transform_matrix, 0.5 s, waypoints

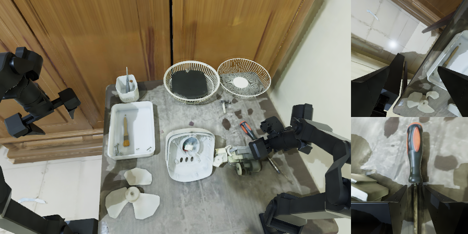R 262 -357 19, 37 25 -90, 34 -93 -12, 27. L 314 325 181, 7 0 -100, 53 -85 4, 86. Camera -61 -6 710, 57 -5 -82, -9 -100 0
right matrix: 0.866 0.340 0.367 0.262 0.259 -0.933 0.251 -0.357 0.427 -0.122 -0.896 0.019; gripper: 0.027
left matrix: 0.844 0.533 0.065 0.314 0.534 -0.846 0.000 0.325 0.055 0.035 -0.998 0.181; gripper: 0.086

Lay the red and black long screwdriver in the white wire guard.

right matrix: 0.864 0.345 0.366 0.262 0.264 -0.931 0.254 -0.356 0.428 -0.122 -0.895 0.017; gripper: 0.000
left matrix: 0.845 0.532 0.065 0.314 0.533 -0.846 0.000 0.325 0.055 0.035 -0.998 0.181; gripper: 0.085
